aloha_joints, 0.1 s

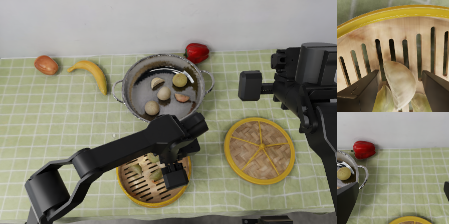R joints 1 70 73 -44 0 0, 354 -296 289, 76 0 -65, 0 -100 0, 86. L joints -58 122 94 -62 0 18, 217 -45 44, 0 0 -100, -97 -26 0, 44. Camera 26 -47 806, 42 0 -91, -2 -100 -1
[-1.005, 2.136, 1.646, -1.076, 0.006, 0.306, 0.51, 0.009, 1.222, 1.276, -0.760, 0.006, 0.002, 1.00]

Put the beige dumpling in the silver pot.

[-1.006, 2.146, 1.650, -1.077, 0.007, 0.305, 0.43, 0.009, 1.222, 1.276, -0.760, 0.006, 0.002, 1.00]
